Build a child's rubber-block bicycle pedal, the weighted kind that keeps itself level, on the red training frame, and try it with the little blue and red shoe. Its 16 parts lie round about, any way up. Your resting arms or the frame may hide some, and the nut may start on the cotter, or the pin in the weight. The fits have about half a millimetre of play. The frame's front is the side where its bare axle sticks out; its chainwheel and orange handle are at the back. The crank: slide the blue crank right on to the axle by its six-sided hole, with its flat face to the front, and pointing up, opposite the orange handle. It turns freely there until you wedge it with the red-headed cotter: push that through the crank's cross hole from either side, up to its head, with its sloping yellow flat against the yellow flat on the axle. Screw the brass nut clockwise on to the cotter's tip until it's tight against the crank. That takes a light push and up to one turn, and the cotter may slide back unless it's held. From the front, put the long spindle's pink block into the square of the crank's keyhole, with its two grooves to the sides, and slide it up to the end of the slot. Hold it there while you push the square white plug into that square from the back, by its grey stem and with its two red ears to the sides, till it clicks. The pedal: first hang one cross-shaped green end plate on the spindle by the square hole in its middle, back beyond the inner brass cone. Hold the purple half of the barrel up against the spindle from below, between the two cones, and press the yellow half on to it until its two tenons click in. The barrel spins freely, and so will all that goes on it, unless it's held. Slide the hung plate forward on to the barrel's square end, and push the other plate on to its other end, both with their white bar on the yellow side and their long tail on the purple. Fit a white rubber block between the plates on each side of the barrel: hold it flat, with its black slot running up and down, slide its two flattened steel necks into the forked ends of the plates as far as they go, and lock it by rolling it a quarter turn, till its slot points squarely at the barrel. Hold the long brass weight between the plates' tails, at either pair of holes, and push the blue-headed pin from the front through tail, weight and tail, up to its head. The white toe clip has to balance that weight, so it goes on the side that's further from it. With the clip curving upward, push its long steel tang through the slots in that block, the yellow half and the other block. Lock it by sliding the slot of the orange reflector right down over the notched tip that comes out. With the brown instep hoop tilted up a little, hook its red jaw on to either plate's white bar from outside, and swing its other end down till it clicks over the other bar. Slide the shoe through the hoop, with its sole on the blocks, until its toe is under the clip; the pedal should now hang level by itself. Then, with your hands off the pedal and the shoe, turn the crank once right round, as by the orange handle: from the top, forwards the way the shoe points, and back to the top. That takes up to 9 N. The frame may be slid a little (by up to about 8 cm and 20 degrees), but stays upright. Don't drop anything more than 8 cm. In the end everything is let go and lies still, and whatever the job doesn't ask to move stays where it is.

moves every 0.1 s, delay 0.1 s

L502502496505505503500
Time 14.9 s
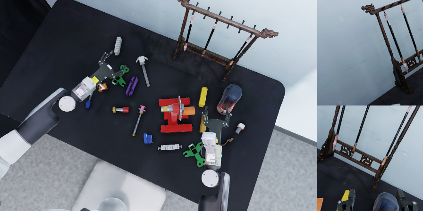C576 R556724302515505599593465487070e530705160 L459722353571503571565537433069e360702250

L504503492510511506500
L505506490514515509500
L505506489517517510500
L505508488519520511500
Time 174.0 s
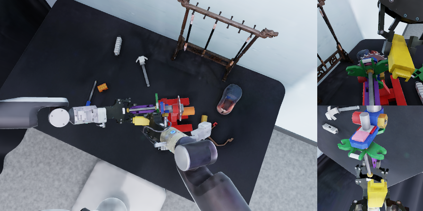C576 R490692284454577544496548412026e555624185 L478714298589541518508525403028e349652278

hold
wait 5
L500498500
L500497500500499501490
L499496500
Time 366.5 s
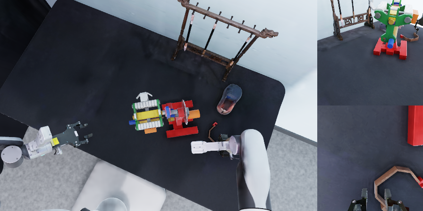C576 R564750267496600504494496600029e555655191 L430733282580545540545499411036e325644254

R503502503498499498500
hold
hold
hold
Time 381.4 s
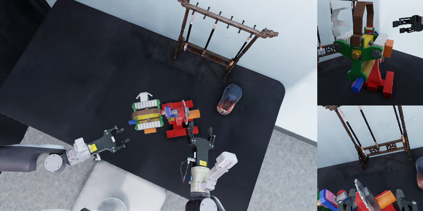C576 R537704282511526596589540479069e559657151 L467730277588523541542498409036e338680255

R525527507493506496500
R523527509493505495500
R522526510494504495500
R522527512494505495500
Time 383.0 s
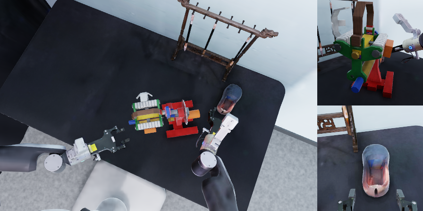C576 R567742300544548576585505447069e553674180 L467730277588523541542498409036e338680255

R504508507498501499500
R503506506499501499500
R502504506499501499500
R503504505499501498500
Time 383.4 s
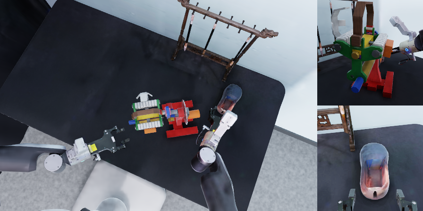C576 R568745302546549574584502446069e552675184 L467730277588523541542498409036e338680255

R503504505498501498500
R503504505
R502501503
hold
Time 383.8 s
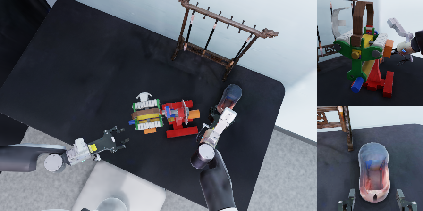C576 R569747303548550572583499445069e550676186 L467730277588523541542498409036e338680255

hold
hold
R504504508
R507507513
R506506512501501499500
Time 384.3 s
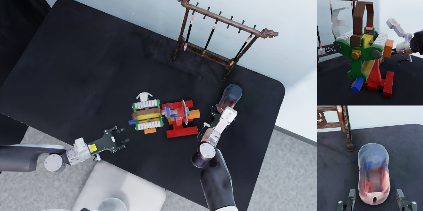C576 R570748305548550572584499445069e550677188 L467730277588523541542498409036e338680255

R505505510
R504506509
R504506507
R503505506
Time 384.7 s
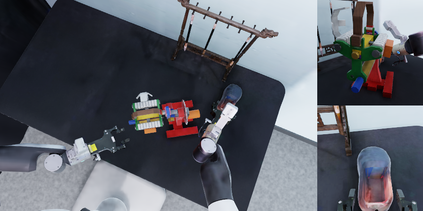C576 R573750309549549572583499444069e547679192 L467730277588523541542498409036e338680255

R502504505
R502504505
R503504505
R503504504
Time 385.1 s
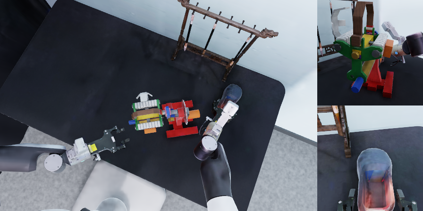C576 R574751311549548572583499444069e545679194 L467730277588523541542498409036e338680255

R501502502
hold
hold
hold
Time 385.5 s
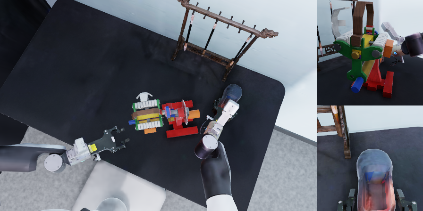C576 R574752312549548572583499444069e545680195 L467730277588523541542498409036e338680255

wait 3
R500501500500500501460
R500501500500500500460
R500501500500500500460
R500501499500500500460
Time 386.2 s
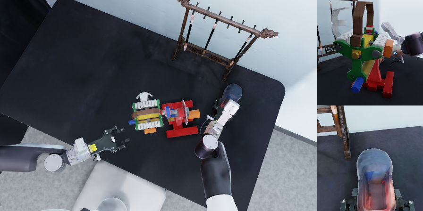C576 R575752312549548572583500444060e545680195 L467730277588523541542498409036e338680255

R500501499500500500460
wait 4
R500495500
R500488500
R500480493500502500490
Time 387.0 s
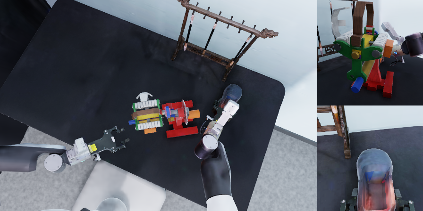C576 R574752312549549572583499444060e545679194 L467730277588523541542498409036e338680255

R501472488502504500490
R500476478502506500490
R499483471502508500490
R497489473501507500490
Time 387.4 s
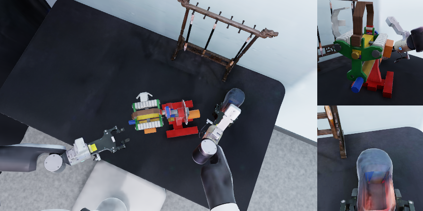C576 R574745304554549569579499439060e550676188 L467730277588523541542498409036e338680255

R497493472501507500490
R497493469501508500490
R497495465500508500490
R498495480501505500490e502503485
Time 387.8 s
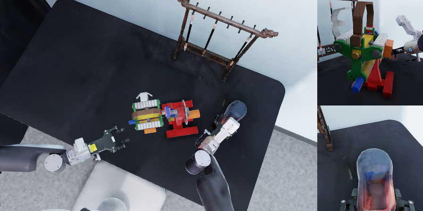C576 R572744290561549562572499430060e552676181 L467730277588523541542498409036e338680255

R498497479501505500490e501504486
R497497472501508501490
R497498470501508500490
R499496485501504500490
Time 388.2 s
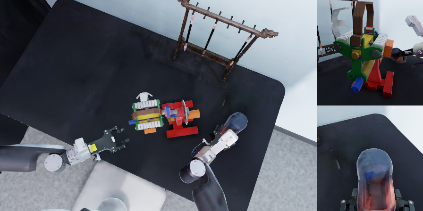C576 R571744279566550556565499424060e553677175 L467730277588523541542498409036e338680255

R499503489501502500490
R500506489501503500490
R499508488500503500490
R500503494
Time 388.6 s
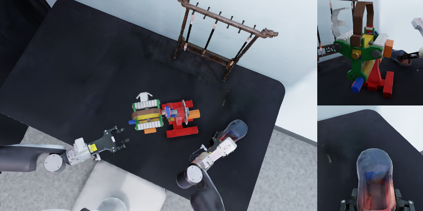C576 R570747273568550553562499421060e553677173 L467730277588523541542498409036e338680255

R500503499
R501504501
R501505502
R501504502
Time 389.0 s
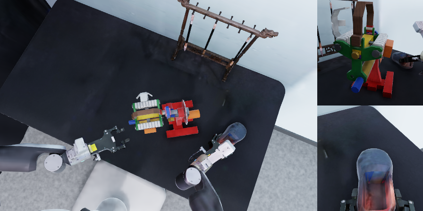C576 R570750271569550552561499421060e553679173 L467730277588523541542498409036e338680255

R501503503
R501503503
R501502503
R501501502
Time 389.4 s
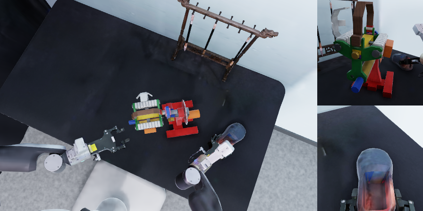C576 R570752272569550553561500421060e552680173 L467730277588523541542498409036e338680255

R501500502e497505499
Re497505499
hold
hold
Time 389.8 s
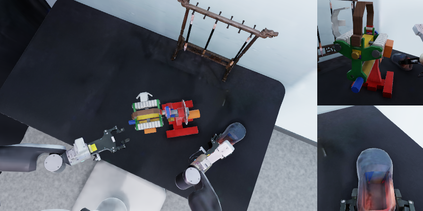C576 R570752272569550553561500421060e551681173 L467730277588523541542498409036e338680255

hold
R500500501500501500514
R500500501500501500510
R500500501500501500509
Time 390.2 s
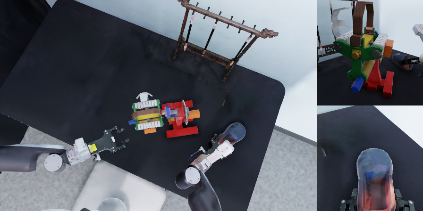C576 R570752272569550552561500421063e551681173 L467730277588523541542498409036e338680255

R502498502
R501498502
R501498502
R501498501
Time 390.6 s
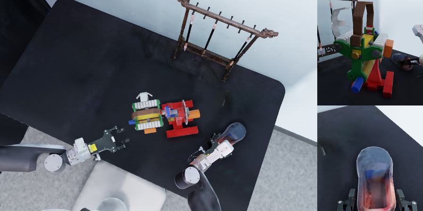C576 R570752272569550552560499420069e551681173 L467730277588523541542498409036e338680255

R497495498
R492493494
R489489493499496499500
R488488491498493498500
R491486492495489496500
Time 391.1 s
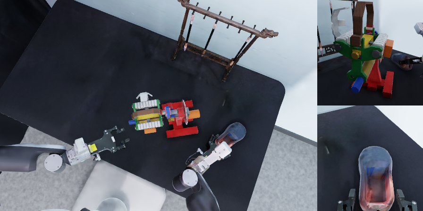C576 R567749270568550554562498422069e552679171 L467730277588523541542498409036e338680255

R493485494493485495500
R497482497491479493500
R500482499489475491500
R504483499488474490500
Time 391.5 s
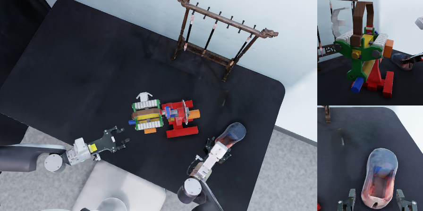C576 R563744268557552564580484442069e556671163 L467730277588523541542498409036e338680255

R505484500488473489500
R505485500488473489500
R505487500488473490500
R505488500488473490500
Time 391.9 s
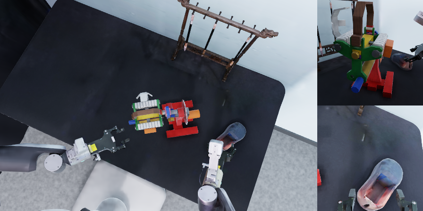C576 R563739269536558574592465483069e559660155 L467730277588523541542498409036e338680255

R507490500488473489500
R507491501488473489500
R507492501488474489500
R507494501488474489500
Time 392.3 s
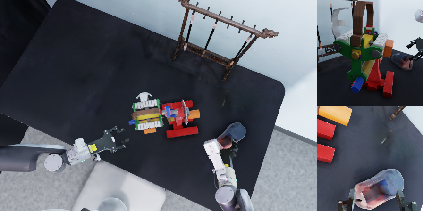C576 R563736269514567572584453528069e559654151 L467730277588523541542498409036e338680255

R506495502488473489500
R505497503488473490500
R504498503488473490500e502503519
R503500503488473490500e502504523
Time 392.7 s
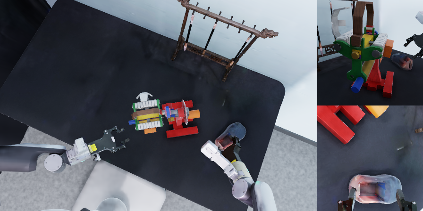C576 R565735269498579561557451566069e560652156 L467730277588523541542498409036e338680255

R502503503488473490500
R502504503487472490500
R503504504487472490500
R503506504488472489500
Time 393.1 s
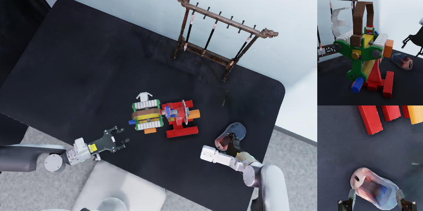C576 R565737269488590542517460590069e560653167 L467730277588523541542498409036e338680255

R502508503488472489500
R502510503487472490500
R502511504487472490500
R502511504488475490500
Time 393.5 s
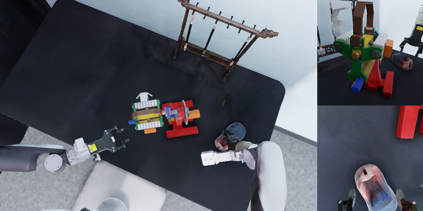C576 R566740269489597520474478594069e558652182 L467730277588523541542498409036e338680255

R502512503489476491500
R501511502491480492500
R501511501492483493500
R501507500495491496500
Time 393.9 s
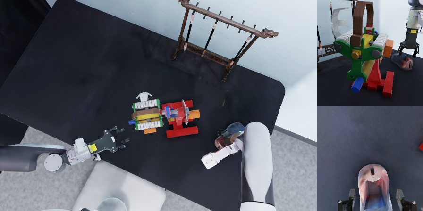C576 R567744270497600503444496582069e554653195 L467730277588523541542498409036e338680255

R500503500498498499500
R500502498
R500502498
R500502498
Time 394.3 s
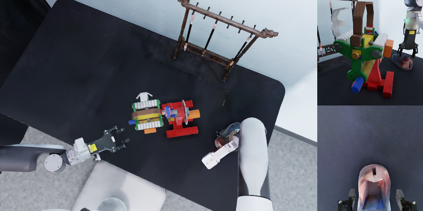C576 R567745270499600501440499580069e552653198 L467730277588523541542498409036e338680255

R500502498
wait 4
R500507500
R500513500
R500512500
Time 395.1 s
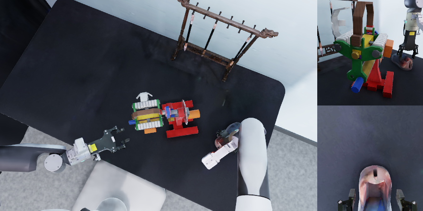C576 R567747270499600500440500580069e552654198 L467730277588523541542498409036e338680255

R500510500
R500508501
R499509500
R500508500
